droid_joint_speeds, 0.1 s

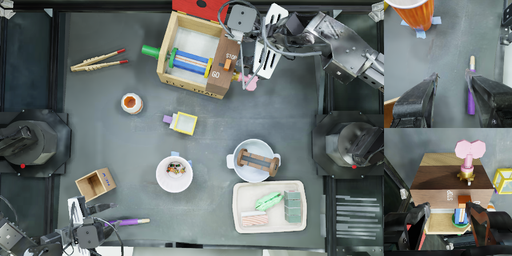R joints -38 -7 13 10 61 -23, 220 -125 222, 13 40 -91, -96 29 -1, 51. L joints -61 -8 43 53 56 -105, -191 200 121, 18 -66 -73, -97 -23 -2, 35. Camera -8 -1 910, 6 0 -100, 1 -100 0

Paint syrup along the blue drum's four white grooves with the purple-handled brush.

[0.00, 0.00, 0.00, 0.00, 0.00, 0.00, 0.19, -0.24, 0.45, 0.00, 0.39, -0.07, -0.70, 0.44]
